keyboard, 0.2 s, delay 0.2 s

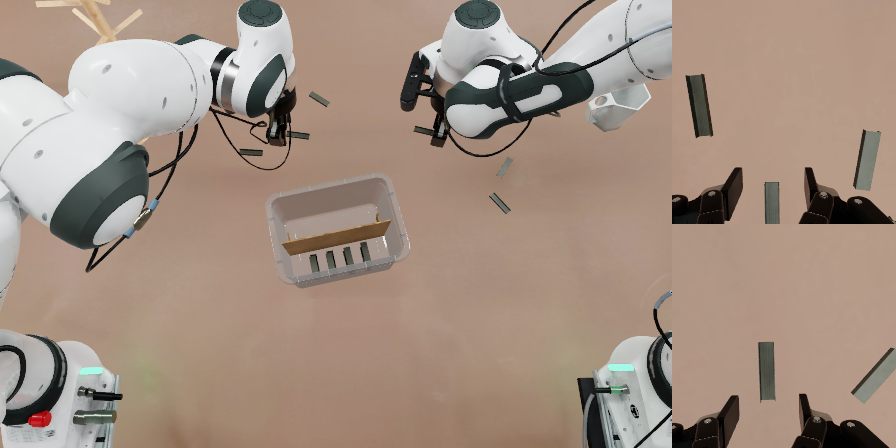R 209 1024 603, 0 100 0, 29 0 96, 54. L -127 1024 610, 0 100 0, 16 0 99, 55. Camera 1037, -1 93 36, 100 1 0

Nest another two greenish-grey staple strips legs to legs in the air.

R> x54 L> w1 x55
